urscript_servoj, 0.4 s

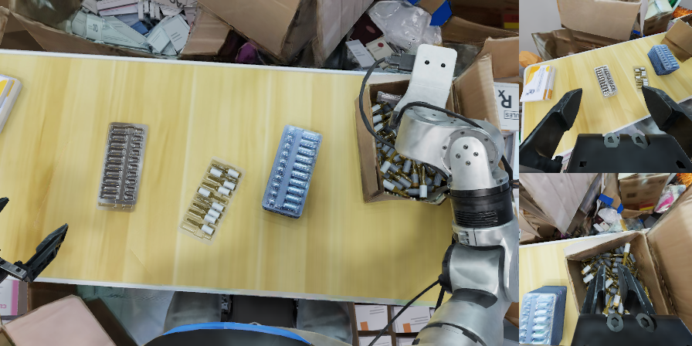R joints -45 -40 10 7 97 64 -68, 367 -217 132, 56 -19 -81, -21 -97 9, 14. L joints 35 44 73 -44 -42 64 -60, 166 281 207, 75 -32 -58, -37 -93 4, 82. Camera 113 -3 753, 22 1 -98, 4 -100 0
servoj([-0.7822, -0.6995, 0.1735, 0.1283, 1.6928, 1.1246, -1.1822]) # right
rq_move(211) # right
servoj([0.6102, 0.7754, 1.2768, -0.7668, -0.7386, 1.1140, -1.0479]) # left
rq_move(2) # left

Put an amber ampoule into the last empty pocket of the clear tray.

servoj([-0.8381, -0.6350, 0.1453, 0.3816, 1.4990, 1.0520, -1.1131]) # right
rq_move(0) # left
